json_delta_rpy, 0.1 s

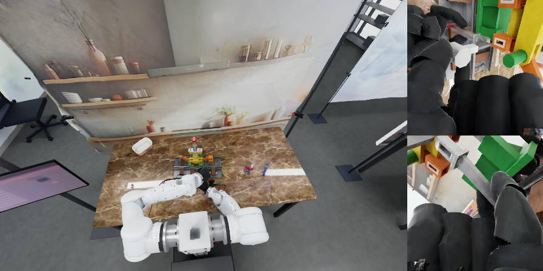R 462 -38 76, 99 -10 -8, -11 -99 -11, 11, tips 16 -132 202, 20 -152 184, -24 -127 100, -12 -128 91, 9 -120 81. L 388 -43 168, 28 26 -92, 65 -76 -2, 17, tips -18 131 201, -11 150 191, -28 125 101, -16 123 93, 2 118 87. Camera -116 -40 1262, 62 -4 -79, -9 -100 -2

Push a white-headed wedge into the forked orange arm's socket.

{"right": {"grip": 0.00}, "left": {"grip": 0.00}}
